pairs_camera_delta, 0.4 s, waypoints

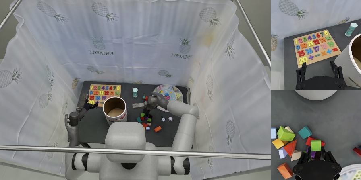R 76 209 1417, -25 53 81, -8 -85 53, 29. L -339 97 1300, 23 -36 91, 96 25 -14, 72. Camera 1366, 0 -53 -85

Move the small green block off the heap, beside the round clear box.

R: position x=-1 y=-12 z=-17 rotation rx=+0.1 ry=-0.2 rz=+0.0 grip=-14
